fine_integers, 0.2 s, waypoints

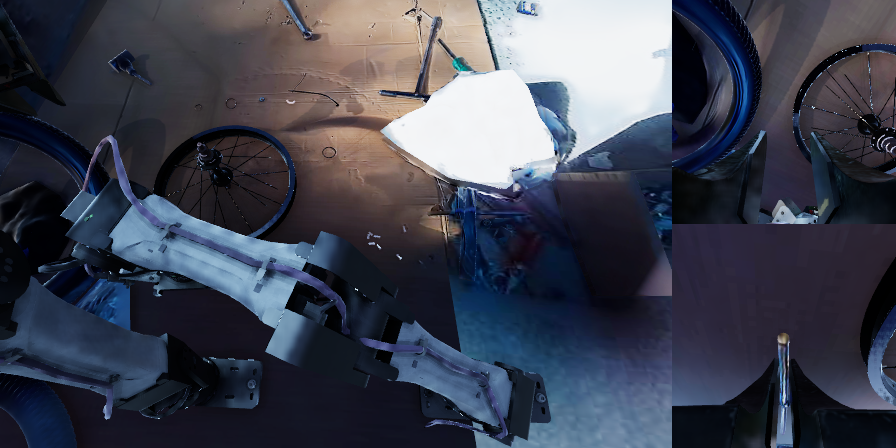R 165 203 42, -4 5 -100, 100 9 -4, 8. L 360 430 254, 43 25 -87, 49 -87 -1, 35. Camera 59 0 559, 39 3 -92, 4 -100 -1
16503,20261,4164,-20764,-22742,-125,779,35962,43046,25354,-28128,-7388,-7521,3520

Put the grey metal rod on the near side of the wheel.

17233,20306,1803,-21086,-22948,-112,0,35934,43031,25343,-28112,-7389,-7527,3554
